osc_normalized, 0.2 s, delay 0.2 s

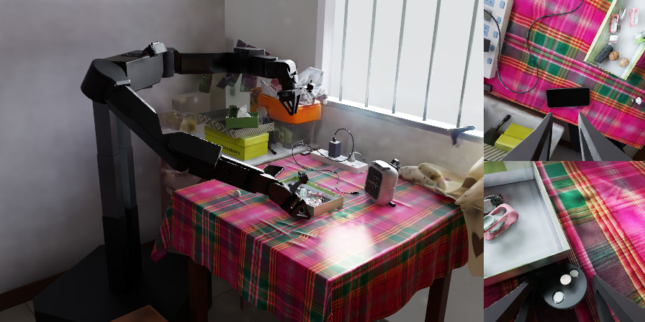R 686 -88 18, 61 41 -68, 61 -79 8, 61. L 543 258 277, 20 -3 -98, -12 -99 0, 27. Camera 1045 -1661 792, -33 88 -34, 94 35 0

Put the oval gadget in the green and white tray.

[-0.006, 0.002, -0.008, 0.000, 0.000, 0.000, 0.88, 0.000, 0.000, 0.000, 0.000, 0.000, 0.000, 0.43]
